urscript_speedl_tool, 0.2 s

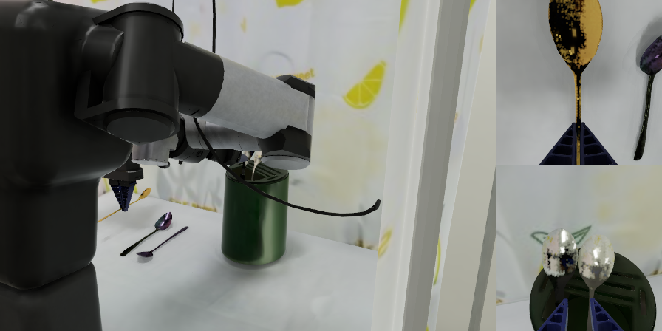R -16 389 1129, 55 37 75, 79 3 -61, 21. L -320 576 1268, 6 99 -9, 87 -9 -49, 5. Camera 634, 0 34 94, 100 0 0

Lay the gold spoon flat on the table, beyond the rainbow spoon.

speedl(in_tool([-0.023, 0.013, 0.002, -0.10, 0.12, -0.02]), a=5) # right
rq_move(201) # right
speedl(in_tool([0.000, -0.038, 0.017, 0.15, 0.02, -0.05]), a=5) # left
rq_move(255) # left
